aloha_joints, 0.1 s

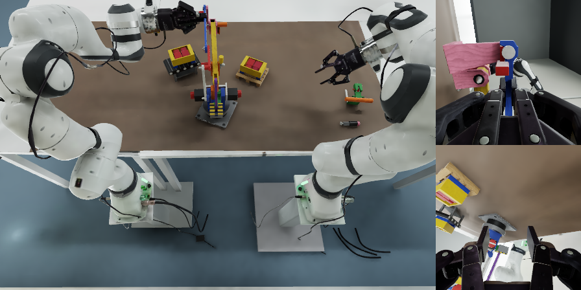R joints -8 -14 -14 -140 39 104 20, 401 -399 159, -2 71 -70, -85 -38 -36, 49. L joints -103 -12 85 -126 -92 109 40, 522 78 349, 4 -100 3, -7 3 100, 10. Camera -294 6 982, 42 2 -91, 1 -100 -2
[-1.803, -0.214, 1.489, -2.191, -1.604, 1.901, 0.694, 0.11, -0.133, -0.242, -0.253, -2.451, 0.678, 1.813, 0.341, 0.55]

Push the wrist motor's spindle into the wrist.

[-1.803, -0.214, 1.489, -2.191, -1.604, 1.901, 0.694, 0.00, -0.188, -0.333, -0.261, -2.536, 0.594, 1.840, 0.411, 0.56]
